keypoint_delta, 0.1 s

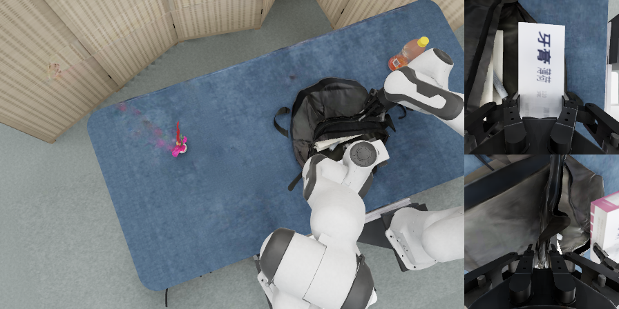R 465 1246 344, -38 88 -28, 3 -29 -96, 12. L 423 1262 171, 24 97 5, 37 -4 -93, 52. Camera 1383, 0 99 16, 100 0 0

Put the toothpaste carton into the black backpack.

R504502497503496488502503512 L521520523484503550510497475
